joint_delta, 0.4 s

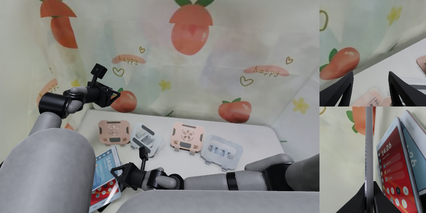R joints -19 13 -88 -81 105 -13 -10, 309 239 89, 31 92 -25, 3 -28 -96, 7. L joints 10 41 19 -126 24 43 -42, 565 261 257, 70 -51 -49, -59 -81 0, 47. Torso joints 680. Base. Camera 66 65 675, 71 1 -71, 1 -100 0

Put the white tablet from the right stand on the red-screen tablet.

R513489505533493507481513 L500500500500500500500499 B500500500
